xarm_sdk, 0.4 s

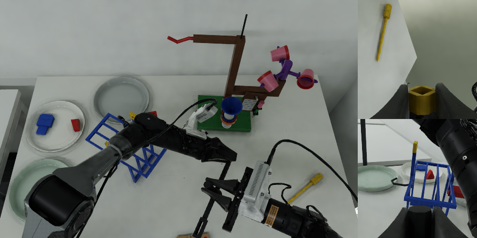R 211 -65 216, 45 89 -12, 89 -44 10, 16. L 298 -118 186, -16 -92 -36, -26 -31 91, 19. Camera -12 5 912, 50 0 -87, 0 -100 0
right.set_servo_cartesian([210.9, -64.6, 215.7, 139.6, -80.9, 103.9])
right.set_gripper_position(151)
left.set_servo_cartesian([298.1, -117.8, 186.2, 111.4, -10.8, -14.3])
left.set_gripper_position(180)

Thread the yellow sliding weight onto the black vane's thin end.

right.set_gripper_position(8)
left.set_servo_cartesian([286.3, -112.3, 183.5, 111.5, -10.7, -14.7])
left.set_gripper_position(52)
